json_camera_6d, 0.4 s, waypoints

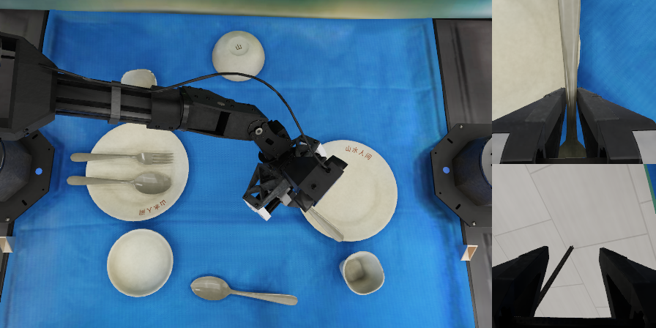R 128 342 403, -15 49 86, 40 -76 51, 37. L 98 65 606, 44 61 66, -68 70 -20, 7. Camera 678, 2 -24 -97
{"right": {"position": [0.128, 0.342, 0.403], "rotation": [-0.902, -0.423, 0.081, 0.403, -0.762, 0.506], "gripper": 0.037}, "left": {"position": [0.098, 0.065, 0.606], "rotation": [0.587, 0.367, -0.722, -0.682, 0.704, -0.197], "gripper": 0.007}}

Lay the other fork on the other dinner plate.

{"right": {"position": [0.128, 0.342, 0.402], "rotation": [-0.902, -0.423, 0.080, 0.402, -0.762, 0.507], "gripper": 0.038}, "left": {"position": [0.174, 0.064, 0.615], "rotation": [0.758, 0.026, -0.652, -0.233, 0.944, -0.233], "gripper": 0.000}}
